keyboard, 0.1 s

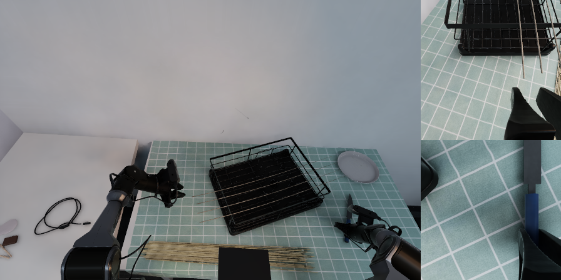R 554 910 269, 15 93 34, 89 1 -45, 15. L -110 744 365, 62 76 17, 28 -1 -96, 23. Camera 925, 0 77 63, 100 0 0

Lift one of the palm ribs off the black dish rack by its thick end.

R> r17 x15 L> x1
